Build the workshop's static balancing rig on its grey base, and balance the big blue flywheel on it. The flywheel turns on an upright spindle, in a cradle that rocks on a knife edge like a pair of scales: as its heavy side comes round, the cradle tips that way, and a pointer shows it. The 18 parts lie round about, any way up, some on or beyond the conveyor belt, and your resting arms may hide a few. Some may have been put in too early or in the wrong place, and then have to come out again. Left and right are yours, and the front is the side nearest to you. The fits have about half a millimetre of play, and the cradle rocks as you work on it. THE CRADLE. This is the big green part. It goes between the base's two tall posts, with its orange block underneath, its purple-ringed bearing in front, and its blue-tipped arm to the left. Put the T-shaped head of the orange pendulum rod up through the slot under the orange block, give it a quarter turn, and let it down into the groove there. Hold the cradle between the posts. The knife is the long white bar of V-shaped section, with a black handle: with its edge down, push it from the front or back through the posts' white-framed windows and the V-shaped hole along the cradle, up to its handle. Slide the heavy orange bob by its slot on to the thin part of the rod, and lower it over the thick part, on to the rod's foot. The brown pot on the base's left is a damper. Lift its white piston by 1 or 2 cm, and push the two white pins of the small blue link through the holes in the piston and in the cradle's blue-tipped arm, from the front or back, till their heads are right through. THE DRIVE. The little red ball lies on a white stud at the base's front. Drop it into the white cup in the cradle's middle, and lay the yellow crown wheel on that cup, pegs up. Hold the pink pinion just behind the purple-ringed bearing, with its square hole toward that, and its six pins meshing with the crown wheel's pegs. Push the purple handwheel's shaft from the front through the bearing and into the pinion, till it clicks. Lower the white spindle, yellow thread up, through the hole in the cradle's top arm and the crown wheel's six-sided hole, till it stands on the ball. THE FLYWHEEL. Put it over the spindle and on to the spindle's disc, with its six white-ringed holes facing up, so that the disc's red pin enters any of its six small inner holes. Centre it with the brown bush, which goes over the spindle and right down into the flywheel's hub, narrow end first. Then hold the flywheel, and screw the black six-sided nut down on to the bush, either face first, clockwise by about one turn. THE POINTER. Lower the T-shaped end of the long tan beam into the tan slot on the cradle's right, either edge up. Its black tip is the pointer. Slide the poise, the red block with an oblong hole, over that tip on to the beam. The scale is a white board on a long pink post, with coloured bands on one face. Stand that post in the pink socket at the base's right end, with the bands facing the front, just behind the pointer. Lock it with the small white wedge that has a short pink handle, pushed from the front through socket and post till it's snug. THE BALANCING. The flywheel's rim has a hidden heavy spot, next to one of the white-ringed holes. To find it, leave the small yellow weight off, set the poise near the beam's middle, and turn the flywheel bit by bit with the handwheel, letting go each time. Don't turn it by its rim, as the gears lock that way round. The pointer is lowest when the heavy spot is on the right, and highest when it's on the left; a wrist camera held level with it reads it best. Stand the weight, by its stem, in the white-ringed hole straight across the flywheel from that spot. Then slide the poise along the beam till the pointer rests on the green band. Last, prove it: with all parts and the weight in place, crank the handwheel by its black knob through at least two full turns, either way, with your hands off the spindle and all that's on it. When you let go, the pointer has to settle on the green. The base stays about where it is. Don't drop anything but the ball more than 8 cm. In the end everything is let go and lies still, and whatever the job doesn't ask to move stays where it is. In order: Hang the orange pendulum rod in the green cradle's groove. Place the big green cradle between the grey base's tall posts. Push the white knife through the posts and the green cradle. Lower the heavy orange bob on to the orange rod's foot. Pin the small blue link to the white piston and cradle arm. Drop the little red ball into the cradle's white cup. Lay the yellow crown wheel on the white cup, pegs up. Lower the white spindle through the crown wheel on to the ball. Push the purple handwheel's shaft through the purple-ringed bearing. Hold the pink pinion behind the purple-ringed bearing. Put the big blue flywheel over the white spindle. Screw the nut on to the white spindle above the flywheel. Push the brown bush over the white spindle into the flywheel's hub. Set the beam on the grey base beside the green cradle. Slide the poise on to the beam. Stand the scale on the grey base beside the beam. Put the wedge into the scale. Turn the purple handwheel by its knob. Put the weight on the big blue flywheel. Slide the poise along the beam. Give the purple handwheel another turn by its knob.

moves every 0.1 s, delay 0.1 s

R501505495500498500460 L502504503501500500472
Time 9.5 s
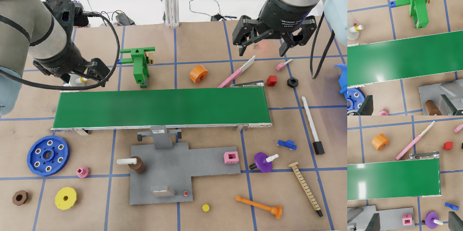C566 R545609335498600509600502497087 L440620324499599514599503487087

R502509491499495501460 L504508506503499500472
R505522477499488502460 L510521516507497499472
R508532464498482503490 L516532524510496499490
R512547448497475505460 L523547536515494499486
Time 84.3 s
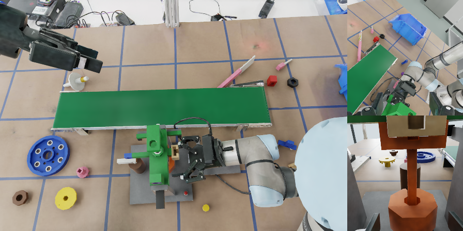C566 R492683289406532493493500600085 L463585313580560503541449424064

R567489532510493488490
R577488542515487482500
R585486549518483478500
R594481548520477475500
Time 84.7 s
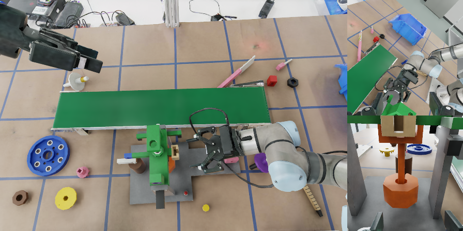C566 R509681298412545489483491598078 L463585313580560503541449424064

R600477545520474474500
R606474538518470474500
R609472533517468474500
R612474527514465475500
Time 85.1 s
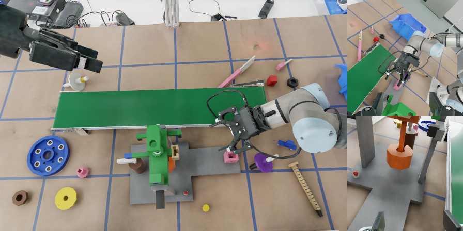C566 R530677308425563481462483591077 L463585313580560503541449424064

R614475523512464476500
R615481518510462477500
R617487515508461479500
R615499511505462480500
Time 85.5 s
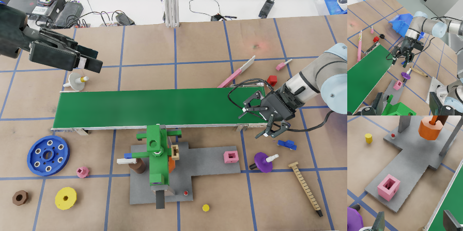C566 R560672313451580467430486570077 L463585313580560503541449424064

R613508508502462482500
R600517504500467485500
R587522500499471487500
R566522498498478491500
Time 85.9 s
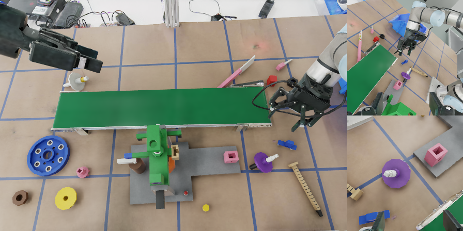C566 R585675315473586457412496547077 L463585313580560503541449424064

R549519498499484494500
R531514498499490496500
R519508499499495498500
R510505500
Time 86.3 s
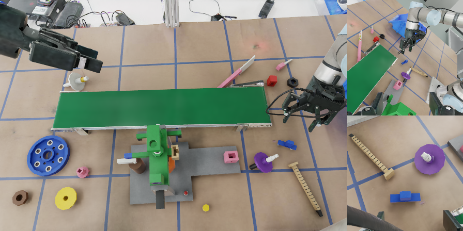C566 R593679314481586454407499537077 L463585313580560503541449424064

R505502500
R503501501
R502500501
hold
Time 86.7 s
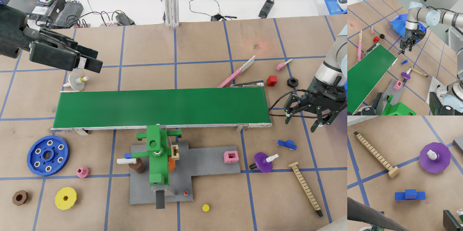C566 R595679314481586453407500537077 L463585313580560503541449424064

hold
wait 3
R498506497
R497511494
R494524487
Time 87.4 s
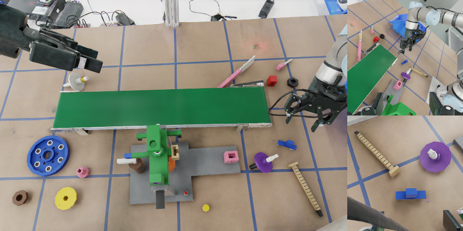C566 R595680314481586453407500537077 L463585313580560503541449424064

R492536481
R491540478
R491542478
R491539479
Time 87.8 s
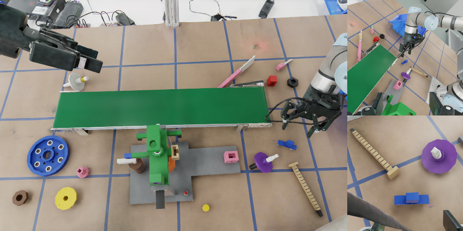C566 R593689309481586453407500537077 L463585313580560503541449424064

R492536481
R493530483
R494525486501499500500
R495518490
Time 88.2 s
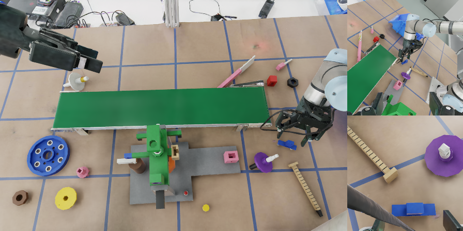C566 R591696305481586453407500537077 L463585313580560503541449424064

R497511494
R498506496500500500460
R499503498500500500460
R499502499500500500460
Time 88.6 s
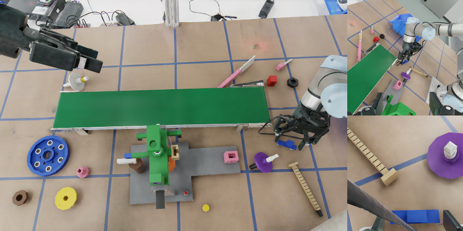C566 R591698304482587454407500536071 L463585313580560503541449424064

hold
R499501499500500500460
R499500499500500500460
R499500499500500500460
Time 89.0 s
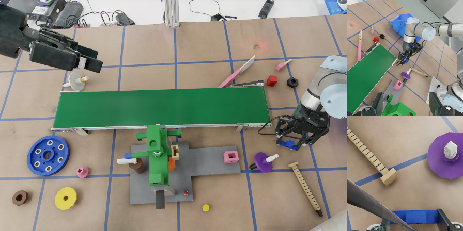C566 R591698304482587454407500536062 L463585313580560503541449424064

R499500499500500500460
hold
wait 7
R499493499 L503503500500499500472
R499487499 L507505500500499500472
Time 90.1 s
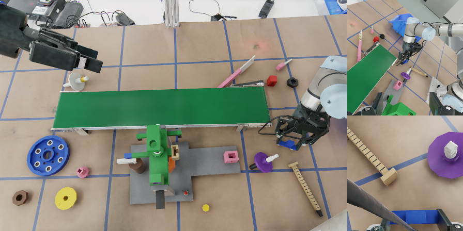C566 R591698304482587454407500536062 L463585313580560503541449424064

R497474499 L517513500500499500472
R495462501499501500490 L526519500
R485456502496503500490 L531523501501500500485
R474454502494506501490 L534525501
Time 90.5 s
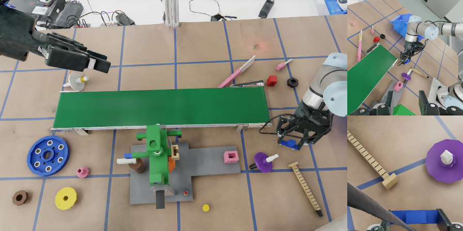C566 R590691304481586453407500537062 L468589314580560504541449425036

R456450502490509501490 L529521501
R442445503487513502490 L524517500
R428440503483516502490 L516511500
R419436504481518503490 L510507500
